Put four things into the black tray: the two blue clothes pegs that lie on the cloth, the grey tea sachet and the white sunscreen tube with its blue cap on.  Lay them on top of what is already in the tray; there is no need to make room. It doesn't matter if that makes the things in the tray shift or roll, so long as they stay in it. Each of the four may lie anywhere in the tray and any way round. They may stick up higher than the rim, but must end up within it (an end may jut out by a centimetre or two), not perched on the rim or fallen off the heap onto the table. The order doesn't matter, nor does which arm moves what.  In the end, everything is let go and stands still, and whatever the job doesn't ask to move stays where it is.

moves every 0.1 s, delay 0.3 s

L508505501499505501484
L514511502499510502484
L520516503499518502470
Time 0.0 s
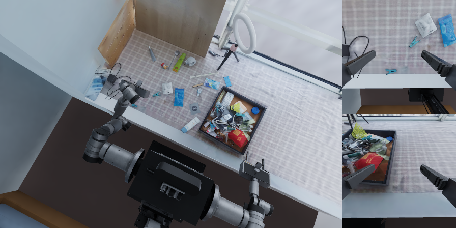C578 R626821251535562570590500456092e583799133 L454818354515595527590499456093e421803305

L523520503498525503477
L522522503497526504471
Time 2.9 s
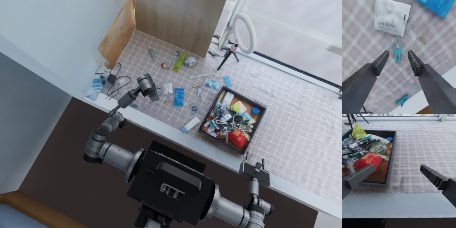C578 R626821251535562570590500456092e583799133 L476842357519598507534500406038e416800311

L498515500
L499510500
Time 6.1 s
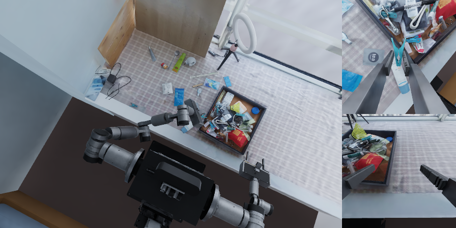C578 R626821251535562570590500456092e583799133 L552826310545589501530486406018e461796291

L543508474
L532515480
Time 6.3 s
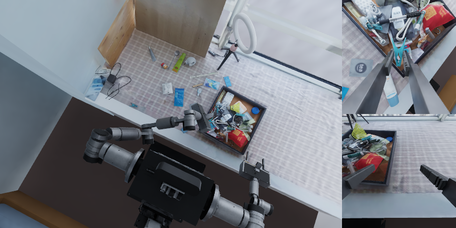C578 R626821251535562570590500456092e583799133 L563826303549587501529484406018e467793287

L520518488
L510520494e501499501
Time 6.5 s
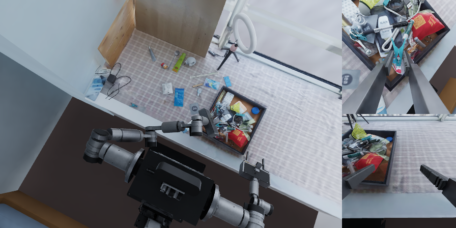C578 R626821251535562570590500456092e583799133 L574826296552586500529483406018e472790284

L505514496e499500503
L502508499
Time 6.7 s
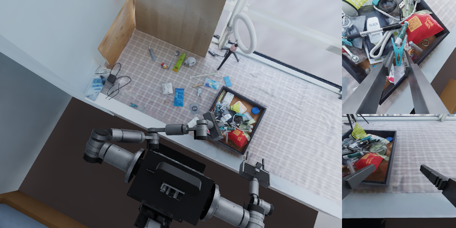C578 R626821251535562570590500456092e583799133 L580831292551586501529483406018e475788282

L501504500
hold
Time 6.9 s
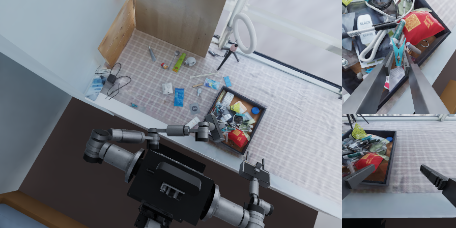C578 R626821251535562570590500456092e583799133 L582833291552585500529483406018e475788281

hold
hold
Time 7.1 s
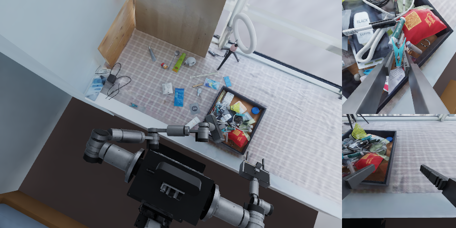C578 R626821251535562570590500456092e583799133 L583835290552585500528483406018e475788282

L500501500
L500502500
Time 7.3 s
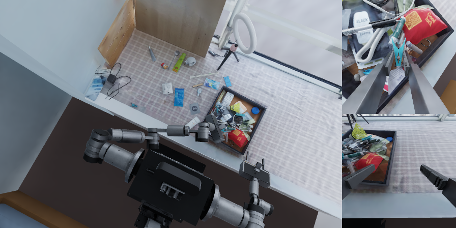C578 R626821251535562570590500456092e583799133 L583835290552585500528483406018e475788282

L500503500
L500503500
L500502500
L500502500
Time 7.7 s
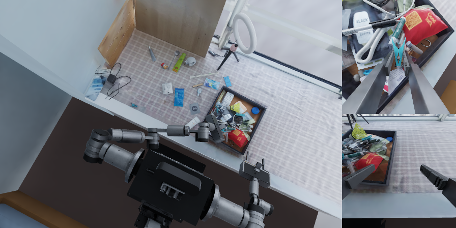C578 R626821251535562570590500456092e583799133 L583836290552585500528483406018e475788282

L500502500
L500500500
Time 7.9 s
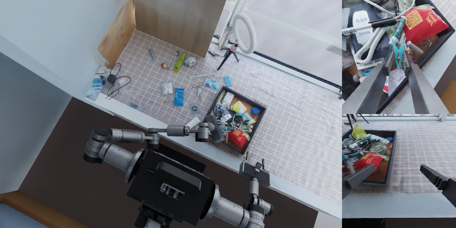C578 R626821251535562570590500456092e583799133 L583836290552585500528483406018e475788282

hold
hold
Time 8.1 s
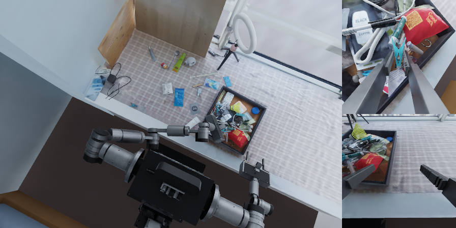C578 R626821251535562570590500456092e583799133 L583836290552585500528483406018e475788282

hold
L500501500500500500518
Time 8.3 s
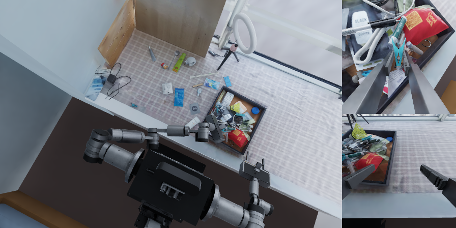C578 R626821251535562570590500456092e583799133 L583836290553585500528483406018e475788282

L500500500500500500518
L498494500500500500513
L497488500
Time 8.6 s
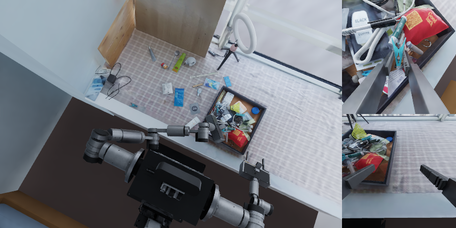C578 R626821251535562570590500456092e583799133 L583836290552585500528483406020e475788282

L493478502
L488469504
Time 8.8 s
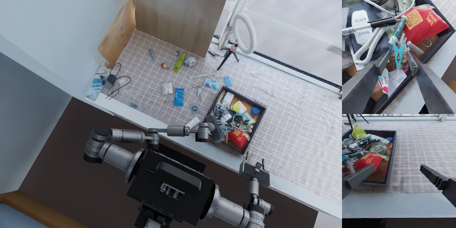C578 R626821251535562570590500456092e583799133 L583836290552585500528483406034e475788282

L473474520500501508514
L460481536501503515514
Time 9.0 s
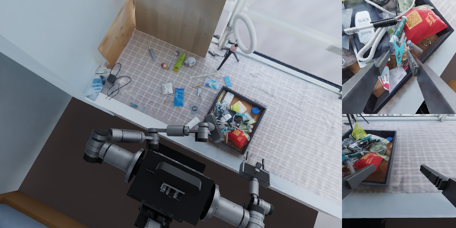C578 R626821251535562570590500456092e583799133 L581833291552586500529483406035e475788282

L457492544501504516522
L458504546501503516516
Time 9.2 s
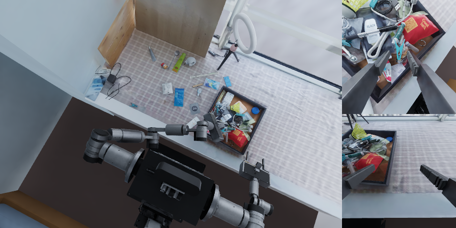C578 R626821251535562570590500456092e583799133 L578827292550587500528484405039e475787284

L459508548501503517524e497474537
L458511546501503518517e497471536
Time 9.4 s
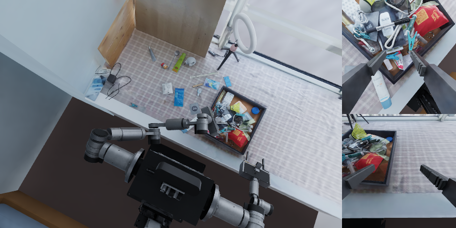C578 R626821251535562570590500456092e583799133 L569824301539592500527488405053e476782290

L461519545501503517514
L465530540501503516506
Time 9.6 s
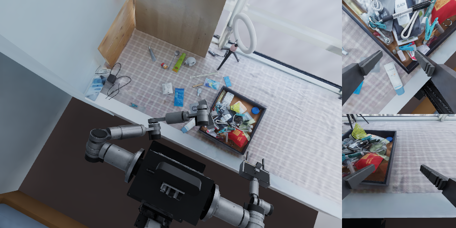C578 R626821251535562570590500456092e583799133 L562825308530595499527491404065e476779294

L478528526501502509500
L489525514500501504500
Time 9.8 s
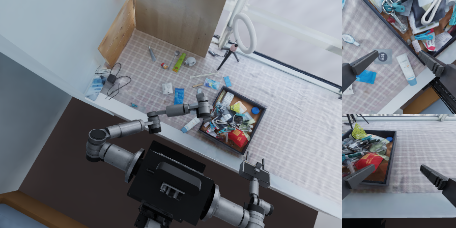C578 R626821251535562570590500456092e583799133 L553828318517599500525495403082e476773302

L495515506
L500502501
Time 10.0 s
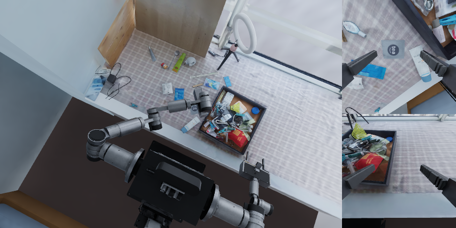C578 R626821251535562570590500456092e583799133 L543836329502600500523500403087e476768306

hold
hold
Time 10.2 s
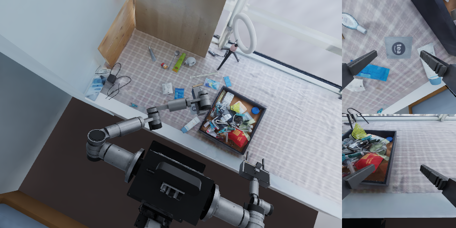C578 R626821251535562570590500456092e583799133 L541841331500600500523500403087e476767307

hold
hold
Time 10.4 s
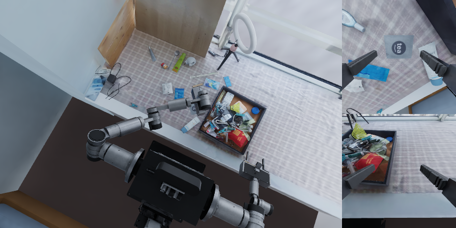C578 R626821251535562570590500456092e583799133 L541842331499600500523500403087e476767306

L500509500
L500519500500499499500
L499521499
L499520499
L500516500
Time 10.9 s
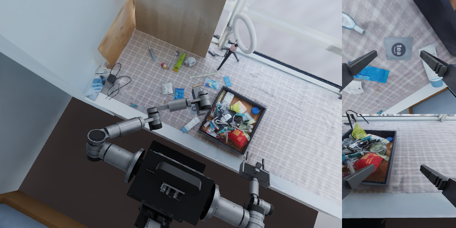C578 R626821251535562570590500456092e583799133 L542843331501600500523500403087e476768306

L500511500
L500507500
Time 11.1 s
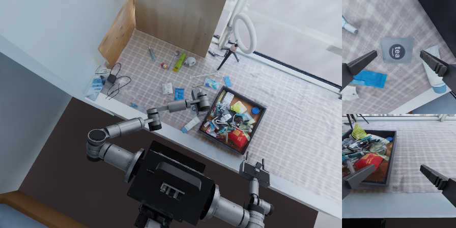C578 R626821251535562570590500456092e583799133 L542848331501600500523500403087e476769306

L500504500
hold
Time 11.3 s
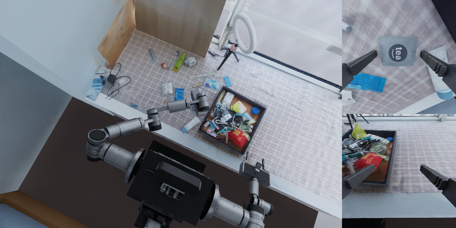C578 R626821251535562570590500456092e583799133 L541851331501600500524500403087e476770305

hold
hold
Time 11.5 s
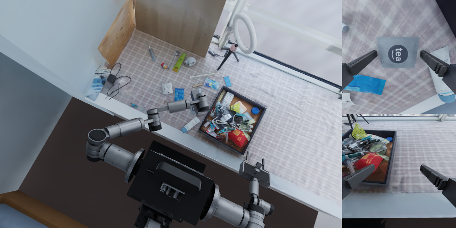C578 R626821251535562570590500456092e583799133 L541853331501600500524500403087e476770305

hold
L500501500
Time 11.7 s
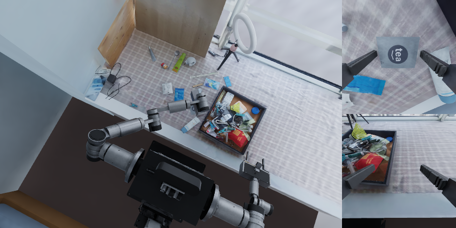C578 R626821251535562570590500456092e583799133 L541853331501600500524500403087e476770305

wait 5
L500501500
L500501500501500500500
L501500500501500500495
L500501500500499501495
L500500500500499500495
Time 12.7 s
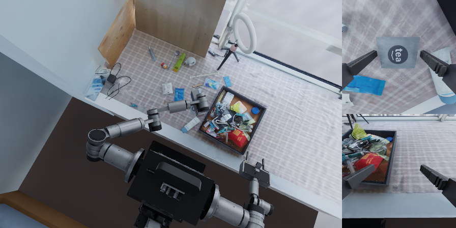C578 R626821251535562570590500456092e583799133 L541853331501600501523500403087e476770305

L500499500500500500495
L499501500500500500495
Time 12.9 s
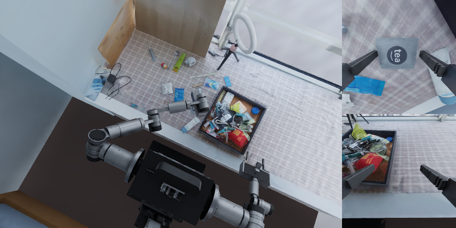C578 R626821251535562570590500456092e583799133 L542853331501600501523501403084e476770304

L500500501501500500495
L500500501500500500495
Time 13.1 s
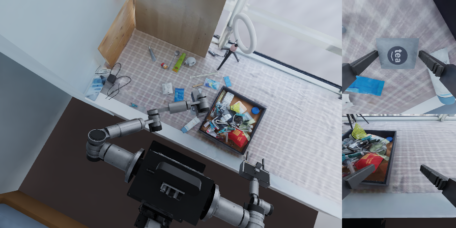C578 R626821251535562570590500456092e583799133 L542853331501600500523500403080e476770304

L500500500500500500495
L500500500500499500495
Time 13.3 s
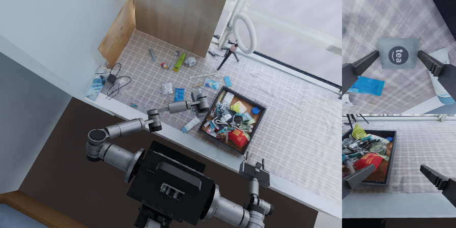C578 R626821251535562570590500456092e583799133 L542853331501600500523500403078e476770304

L500500500500499500507
hold
